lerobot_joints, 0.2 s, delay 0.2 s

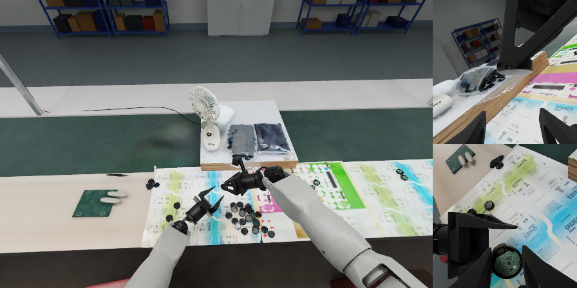R joints -26 -19 39 68 -28 -34 42, 636 24 162, 20 81 -54, 76 -48 -44, 29. L joints 11 12 -24 -54 -4 -45 18, 632 55 112, 70 -71 11, -63 -68 -37, 49. Torso joints -205. Base. Camera 158 62 900, 69 0 -72, 0 -100 0
{"right_j1.pos": -26.0, "right_j2.pos": -19.1, "right_j3.pos": 38.7, "right_j4.pos": 67.8, "right_j5.pos": -28.2, "right_j6.pos": -34.1, "right_j7.pos": 41.8, "right_grip.pos": 33, "left_j1.pos": 11.1, "left_j2.pos": 11.9, "left_j3.pos": -23.5, "left_j4.pos": -53.7, "left_j5.pos": -4.0, "left_j6.pos": -44.8, "left_j7.pos": 18.1, "left_grip.pos": 55, "t1.pos": -205.0, "forward.pos": 0.0, "left.pos": 0.0, "turn_left.pos": 0.0}

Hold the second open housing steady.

{"right_j1.pos": -26.0, "right_j2.pos": -18.5, "right_j3.pos": 39.2, "right_j4.pos": 66.1, "right_j5.pos": -27.8, "right_j6.pos": -32.9, "right_j7.pos": 41.6, "right_grip.pos": 21, "left_j1.pos": 11.1, "left_j2.pos": 11.9, "left_j3.pos": -23.5, "left_j4.pos": -53.7, "left_j5.pos": -4.0, "left_j6.pos": -44.8, "left_j7.pos": 18.1, "left_grip.pos": 56, "t1.pos": -205.0, "forward.pos": 0.0, "left.pos": 0.0, "turn_left.pos": 0.0}
